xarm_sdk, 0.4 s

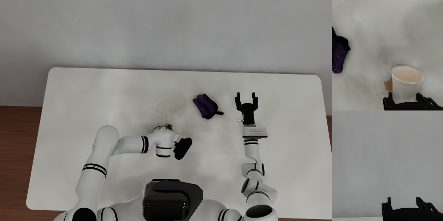R 511 -344 147, 100 2 1, 2 -100 -5, 62. L 357 23 46, 41 6 -91, -77 55 -32, 62. Camera 61 12 1325, 30 0 -95, 1 -100 0
right.set_servo_cartesian([511.2, -343.9, 146.6, -83.6, -87.3, -95.0])
right.set_gripper_position(850)
left.set_servo_cartesian([356.8, 23.4, 46.3, -160.8, 15.8, -120.3])
left.set_gripper_position(850)

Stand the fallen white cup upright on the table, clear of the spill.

left.set_servo_cartesian([359.5, 22.6, 35.1, -160.8, 15.6, -120.4])
